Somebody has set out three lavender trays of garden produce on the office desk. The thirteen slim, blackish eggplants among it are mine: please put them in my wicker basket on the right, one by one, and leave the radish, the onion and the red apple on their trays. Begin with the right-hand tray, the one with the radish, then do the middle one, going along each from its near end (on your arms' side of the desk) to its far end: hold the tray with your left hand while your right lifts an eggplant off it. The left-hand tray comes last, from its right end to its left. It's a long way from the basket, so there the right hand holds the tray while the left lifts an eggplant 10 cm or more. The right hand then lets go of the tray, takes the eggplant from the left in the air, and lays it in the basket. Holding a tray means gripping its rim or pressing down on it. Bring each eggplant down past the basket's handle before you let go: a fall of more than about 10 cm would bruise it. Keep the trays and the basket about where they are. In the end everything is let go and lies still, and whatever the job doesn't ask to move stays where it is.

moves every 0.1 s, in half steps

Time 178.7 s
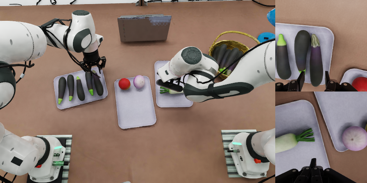C571 R533730350487598516405483525000e615592290 L438733360498595469594513531045e397597295

R398518486502494508500
R416514491504496506500
R412516489504496506500
R410518487504494506500
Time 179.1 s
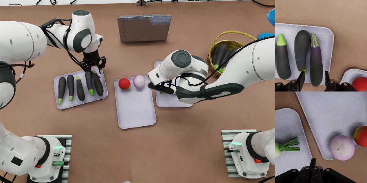C571 R521731347483597516405480522000e611595293 L438733360498595469594513531045e397597295

R401518484504494508500
R418516489502496506500
R414518489502496506500
R410518489504494506500
